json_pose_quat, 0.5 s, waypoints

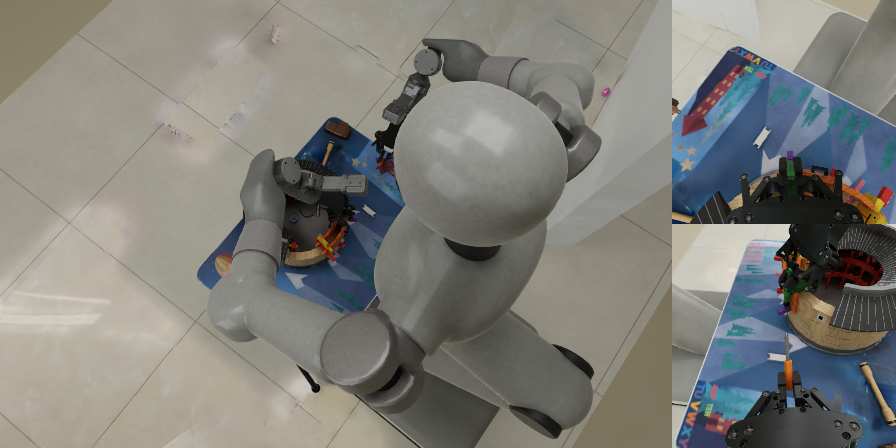R 283 -235 150, -15 81 -57, 98 19 0, 7. L 266 -78 147, -51 -36 -78, -57 82 0, 7. Camera 14 285 1431, 19 -23 -95, -78 -63 0
{"right": {"position": [0.283, -0.235, 0.150], "rotation": [0.356, -0.565, -0.683, -0.296], "gripper": 0.007}, "left": {"position": [0.266, -0.078, 0.147], "rotation": [0.315, 0.280, -0.901, 0.099], "gripper": 0.007}}

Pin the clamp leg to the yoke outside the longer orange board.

{"right": {"position": [0.288, -0.199, 0.145], "rotation": [0.160, -0.488, -0.746, -0.425], "gripper": 0.000}, "left": {"position": [0.266, -0.079, 0.148], "rotation": [0.316, 0.279, -0.901, 0.100], "gripper": 0.000}}
